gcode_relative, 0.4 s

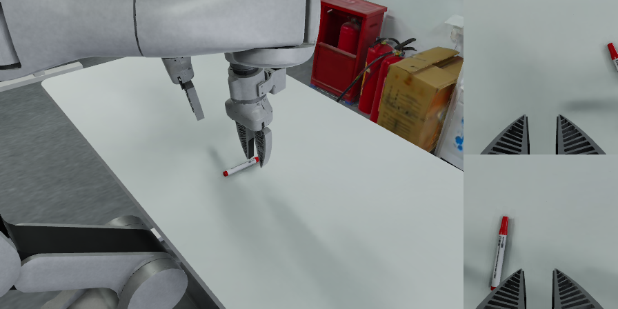R 503 -88 83, 16 2 -99, 13 -99 0, 34. L 493 150 92, 24 -8 -97, -30 -95 1, 34. Camera -31 -735 707, 47 65 -59, 81 -58 0

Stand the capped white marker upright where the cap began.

T1 G91 G1 X-1.3 Y28.8 Z-3.6 A0.0 B0.6 C-3.4 S35.0
T2 G91 G1 X-5.0 Y33.7 Z7.5 A-0.3 B-1.5 C-3.8 S35.0
